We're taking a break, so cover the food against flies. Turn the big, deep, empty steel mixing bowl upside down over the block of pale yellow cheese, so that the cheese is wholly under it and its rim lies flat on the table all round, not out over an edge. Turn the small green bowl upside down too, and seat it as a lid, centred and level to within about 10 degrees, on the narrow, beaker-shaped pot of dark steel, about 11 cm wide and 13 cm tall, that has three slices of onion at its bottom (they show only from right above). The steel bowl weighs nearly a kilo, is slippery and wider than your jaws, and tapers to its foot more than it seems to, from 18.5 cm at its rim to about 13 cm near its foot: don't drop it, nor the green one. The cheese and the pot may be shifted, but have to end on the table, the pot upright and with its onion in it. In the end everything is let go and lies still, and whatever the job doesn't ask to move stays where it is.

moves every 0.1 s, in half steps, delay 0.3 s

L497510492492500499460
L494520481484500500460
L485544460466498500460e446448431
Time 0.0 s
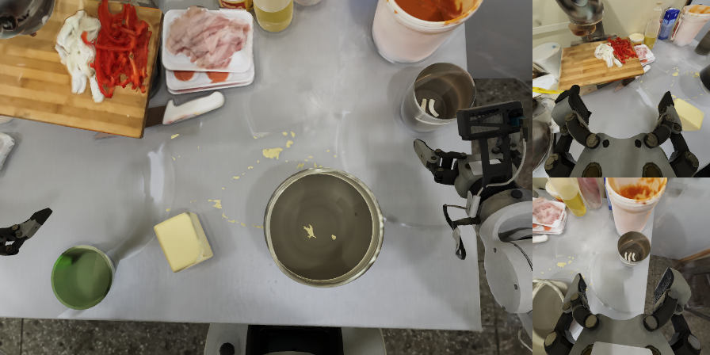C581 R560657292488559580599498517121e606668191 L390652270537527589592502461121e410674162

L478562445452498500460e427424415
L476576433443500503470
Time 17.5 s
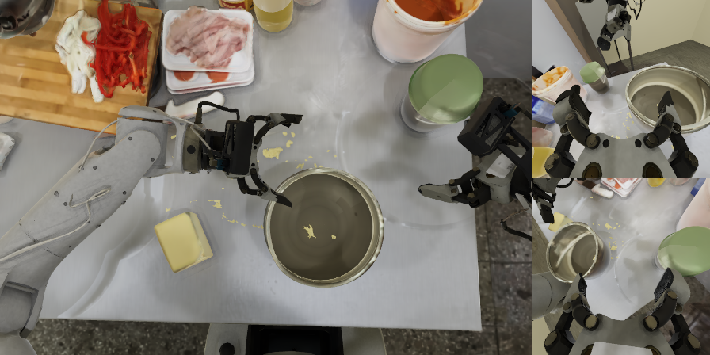C581 R550656278432565534558519579120e631619187 L502657277599512489486520403120e391636223

R470550408521460510500 L423538437488498537500
R479534435515470508500 L445528453493498525500
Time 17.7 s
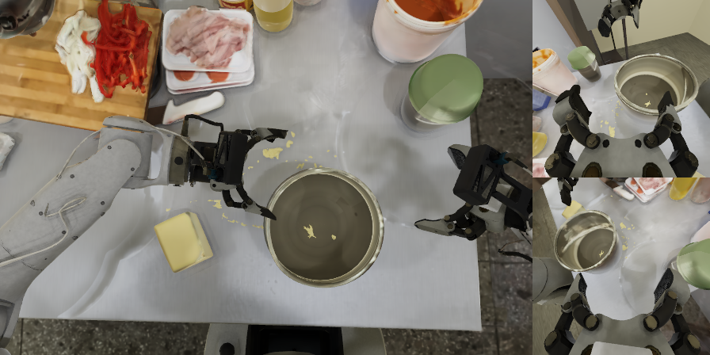C581 R546662265421555526538510592120e632617179 L492663269595530488485510402120e383630217

R489524458505482505500 L467516472496500516500
R494510481502492502500 L485508486497502508500e495480495
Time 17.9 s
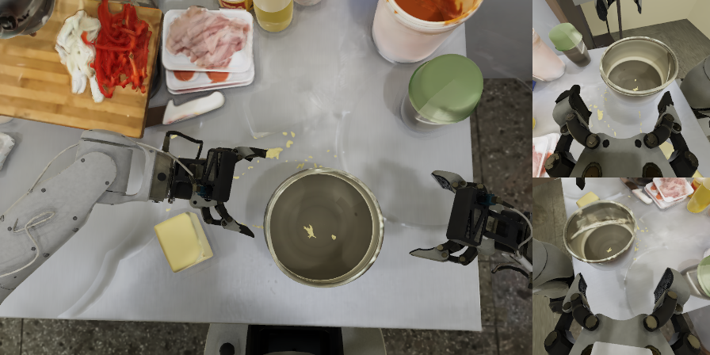C581 R543665258417552521527504596120e632616176 L486667264591539487484504401120e379626213

R499506492 L496500496e498486502
hold
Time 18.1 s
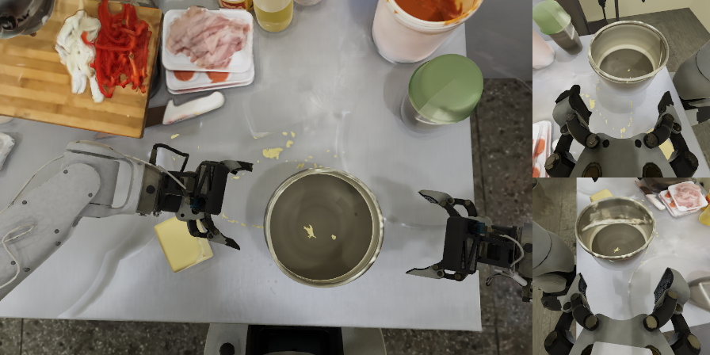C581 R542668252414549515517500599120e632616175 L481669260588546487485501401120e376622210

hold
hold
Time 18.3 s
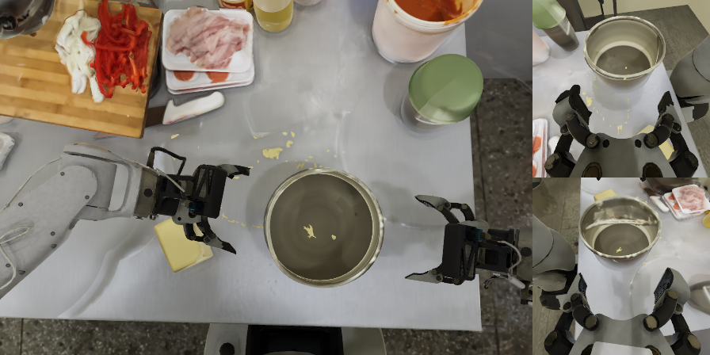C581 R541669250413548513515500599120e632616175 L480670259587547486484499401120e376621209

hold
hold
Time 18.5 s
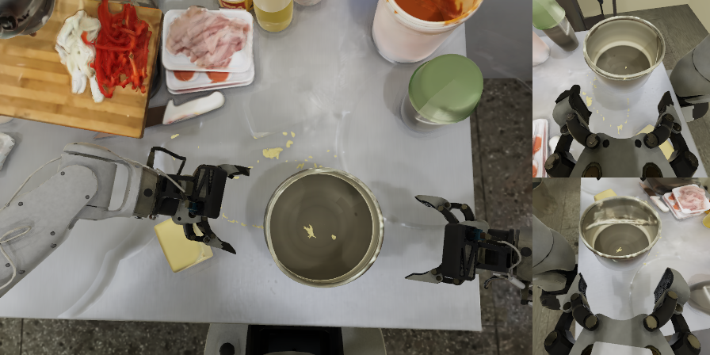C581 R541669250413548513515500599120e632616175 L480670259587548486484500401120e376621209

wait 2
R494512499500502502500 L506512499
R488524501 L514524500
R476544499502502504500 L527544497498502496500
R468556500501504506500 L535558496499504494500
R472552497 L529550495496504496500
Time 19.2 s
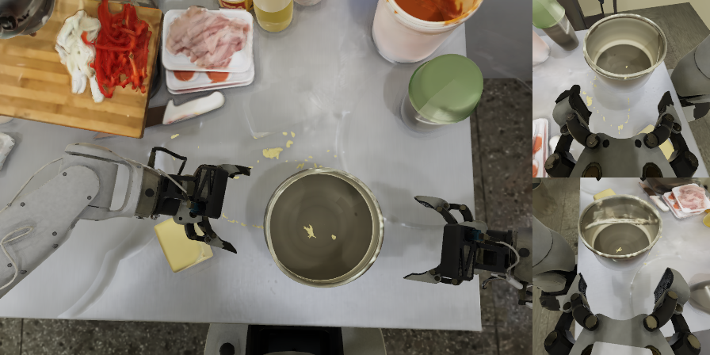C581 R541671250413548514516500599120e632616176 L480671259587548486484500401120e376621210

R470552499500502504500 L529550495496504496500
R468558502501504506500 L533558496
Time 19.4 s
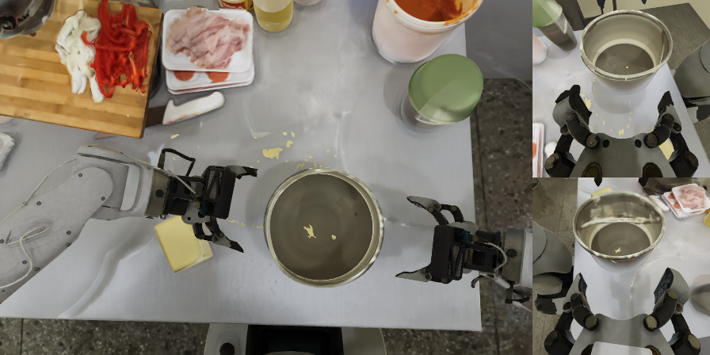C581 R538675251413546516517499598120e632617178 L483676259587547486483501401120e378624212

R470552499 L531552494498504496500e525518527
R470550501498502502496 L531548494498504496496e527514529
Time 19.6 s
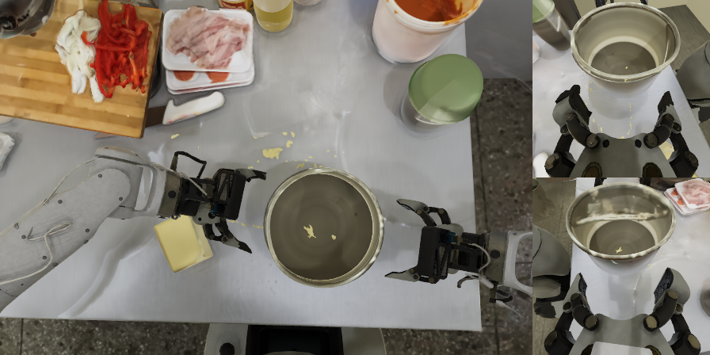C581 R535680250412545517518500598120e632620180 L486681259588545484482500402120e380627214

R469548504500504502500 L529550497498504500500
R476534499 L521532494
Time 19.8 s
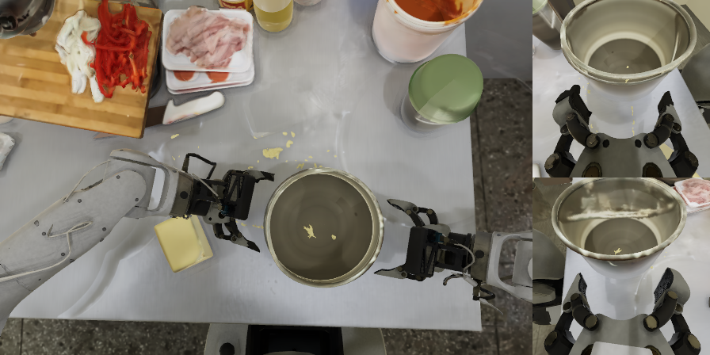C581 R532686251412543518520500598120e631622183 L490687259588544483481500402120e383630216

R480528500 L519526496
R479526506502502500500 L520526498
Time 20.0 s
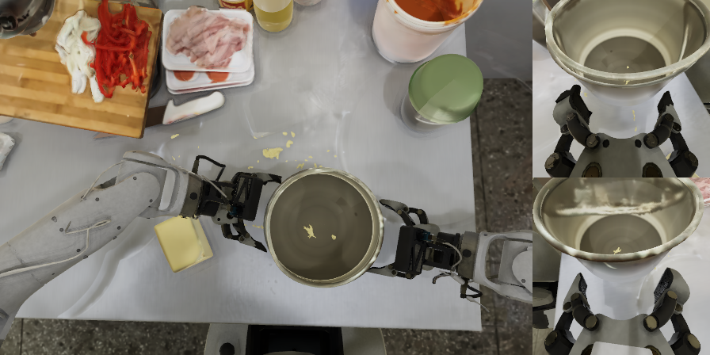C581 R530691251412543519521500598118e631625186 L493692258588543482479501402118e385632219

R479526504 L521526492500504500500
R488514501 L511516495e512494518
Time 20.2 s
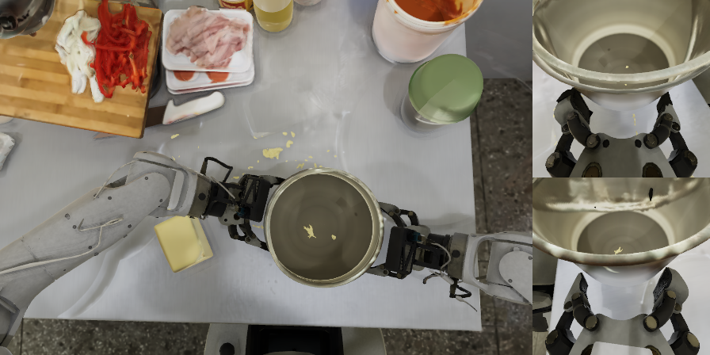C581 R527695251412543520522500598117e630628189 L495695258588543481479500402117e388634221

R490510503 L510510497e510488517
R487510507 L512510499
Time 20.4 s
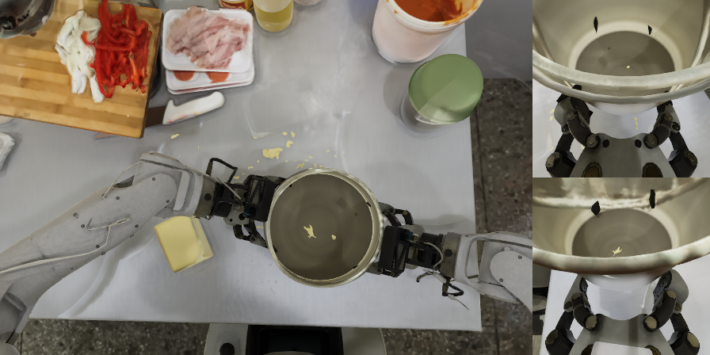C581 R525697251412543520522500597117e629629190 L496697258588543480478500402117e389635222

R485510504 L515508496
R489508505 L510506497
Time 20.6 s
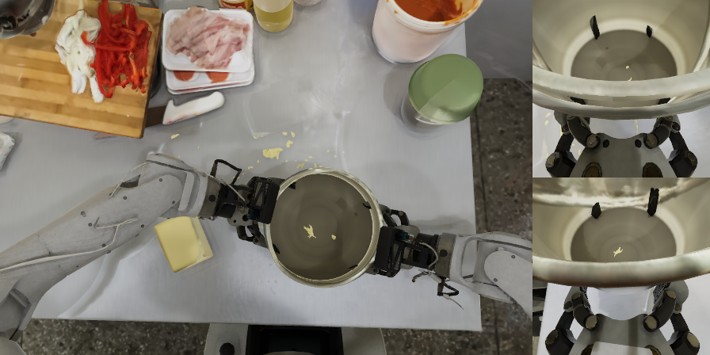C581 R524698251412542520522500597117e629630191 L498699257588543480477500403117e390635223

R489506505 L511506495
R489506505 L515504494
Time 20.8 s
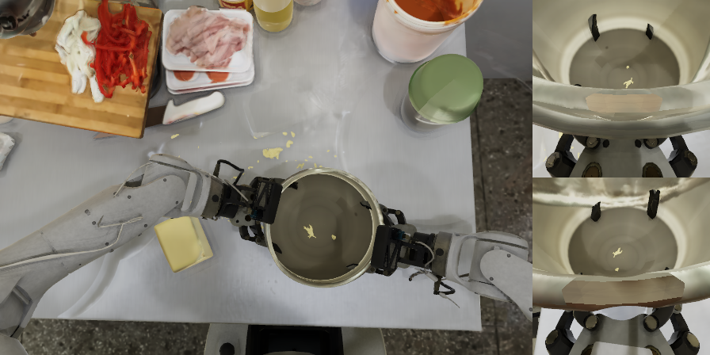C581 R523699252412542520522500597117e628631192 L499700257588543480477501403117e391635224

R490504503 L513502493e509490513
R492502503 L511502493e509488513
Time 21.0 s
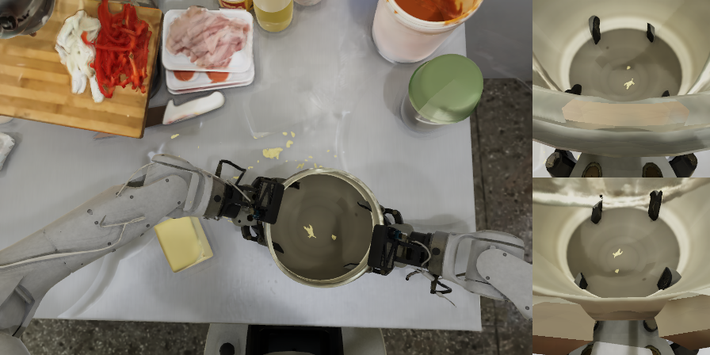C581 R522699252412542520522500598117e628632193 L500700257588543480477501403117e391635225

R492500503 L509500495
R494500503 L507500495
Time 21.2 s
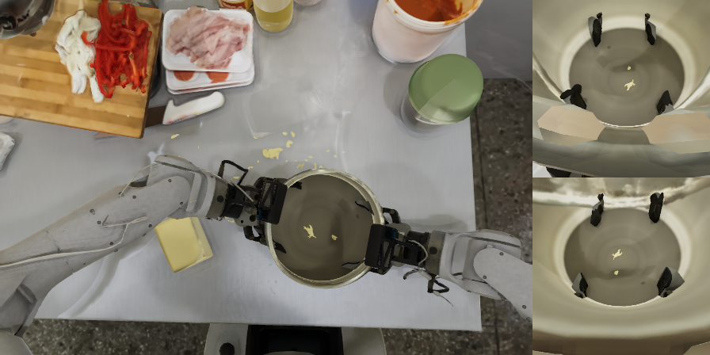C581 R521700252412543520522500597117e628633194 L501701257588543480478501403117e392635225

R496500502 L504498496
L504498496
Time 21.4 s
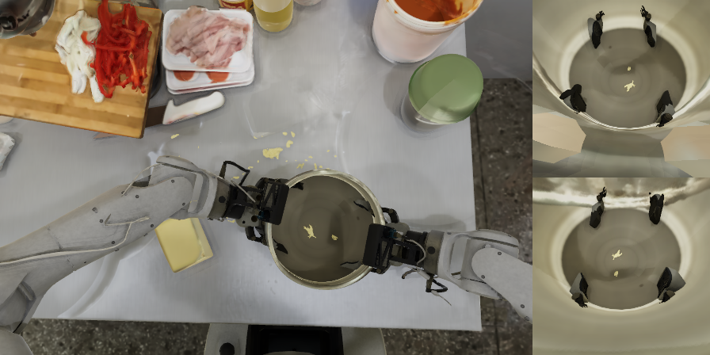C581 R520700252412543520522500597117e627633194 L501701257588544480478500403117e392634226

L504498496
L504498496
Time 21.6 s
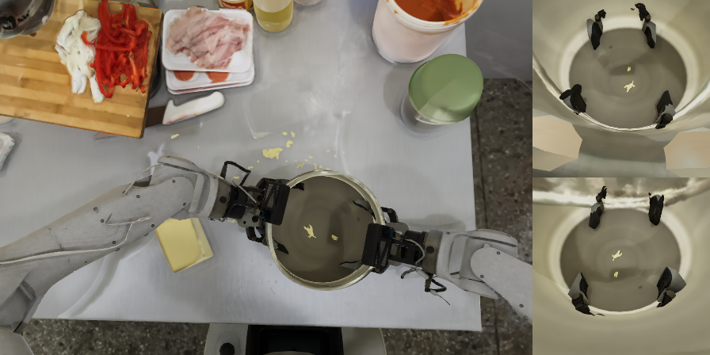C581 R520700252412543520522500597117e627633194 L502701257588544480477500403117e393634227

L504498496
L502498496
L502498496
R498498502 L504498496
R496498502 L504498496
R496492502 L506492497
R494484501 L506486497
R494464501497500506500 L507464495495498495500
R494444503495498511500 L507444495489496491500
R493424509490496521500 L508426499482494486500e488474501
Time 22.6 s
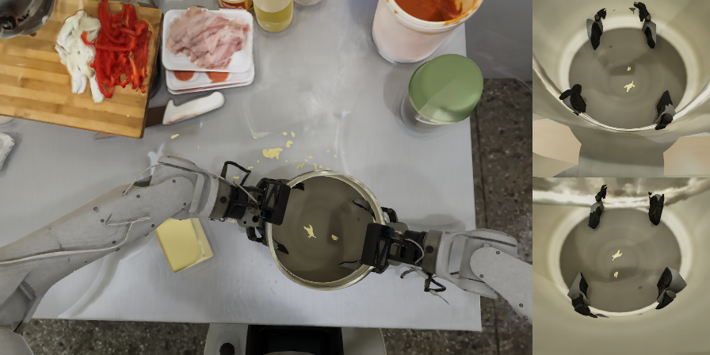C581 R520701252412543520523500597117e627633194 L502701257587544480477500403117e393633227

R493412511485494526500 L508418499474492483500e488474499
R493408511483494528500 L508414499472490483500
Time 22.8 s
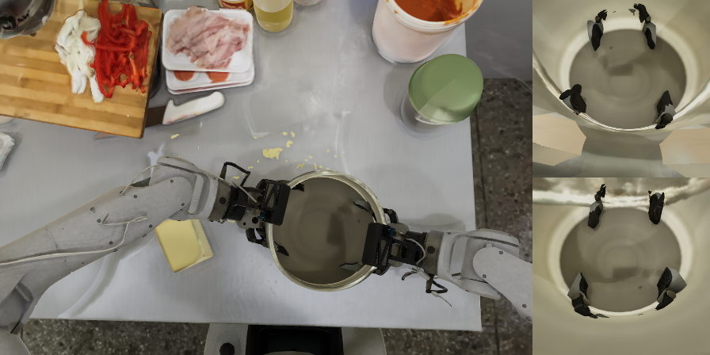C581 R520698252411542519522504597117e628632194 L502698256588543479479497402117e392632226

R495408511481496528495 L506414499472488483500
R495412511481496526495 L506412499472486481500
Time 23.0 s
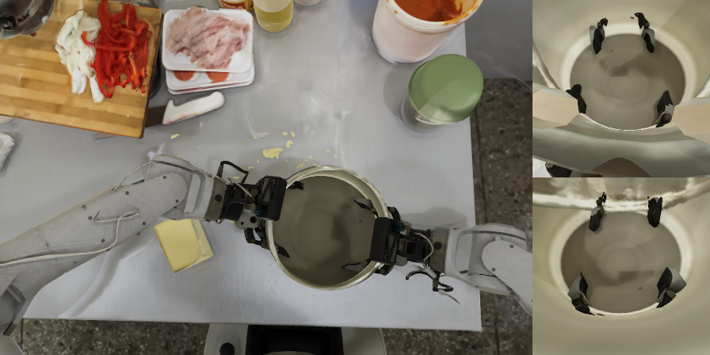C581 R520691252408537515520511597118e628631193 L502691256591537478481489402117e390630226

R495412511481498526495 L506412497472484481500
R490414515479500526506 L502418500472484481500
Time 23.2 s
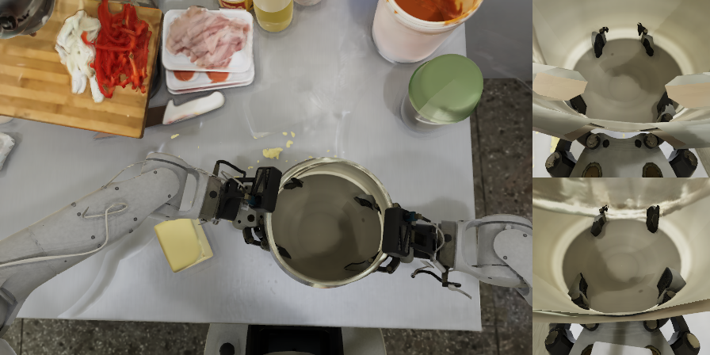C581 R519682252405528510516521596118e628630194 L503683255593529479484480403117e389628225

R488418517479500524500 L496422502472484481495
R477428526479500524500 L485432510472482481495
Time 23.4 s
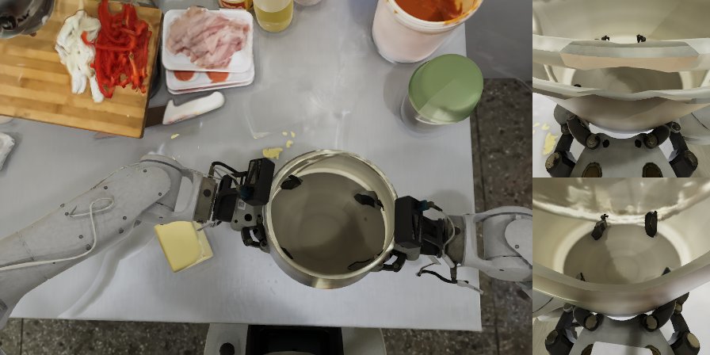C581 R519674253402520507513531594118e628629194 L503674255596521481488470405117e387626223

R466436532479500524500 L476438519474482481500
R457442539477502522500 L469444525474482481506
